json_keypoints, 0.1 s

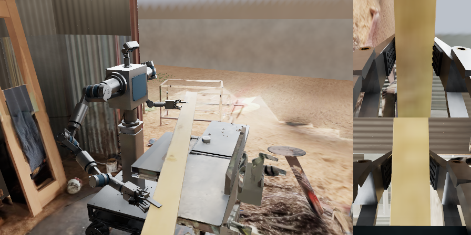R 586 -801 68, 94 -33 -3, -3 0 -100, 35. L 233 692 76, 90 44 -3, 4 0 100, 34. Camera 992 -1672 847, -32 88 -34, 94 34 0
{"right": {"points": [473.0, -762.2, 71.1, 587.1, -801.5, 95.3, 585.6, -801.5, 40.5]}, "left": {"points": [125.0, 639.5, 80.1, 233.8, 692.1, 103.2, 231.9, 691.9, 48.8]}}

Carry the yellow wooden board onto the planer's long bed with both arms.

{"right": {"points": [478.3, -761.1, 75.1, 590.4, -804.3, 82.2, 590.0, -804.2, 62.2]}, "left": {"points": [177.1, 649.9, 85.5, 286.6, 699.6, 92.1, 286.0, 699.4, 72.1]}}
